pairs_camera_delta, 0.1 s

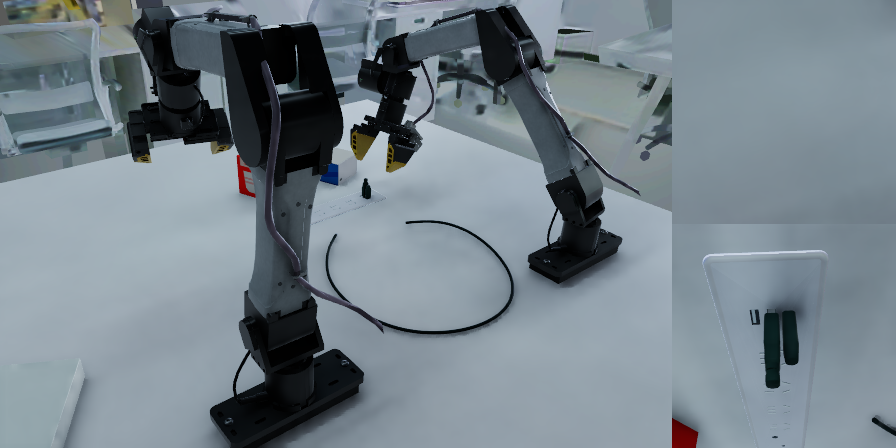R 85 -137 1291, -30 93 20, 60 35 -72, 93. L -245 -116 945, -21 45 87, 94 -17 31, 94. Camera 589, 0 -88 -48

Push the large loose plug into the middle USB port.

R: position x=+3 y=-24 z=-5 rotation rx=+2.7 ry=-0.2 rz=+1.4 grip=+1 | L: position x=+0 y=+0 z=+0 rotation rx=+0.0 ry=-0.1 rz=+0.0 grip=+1
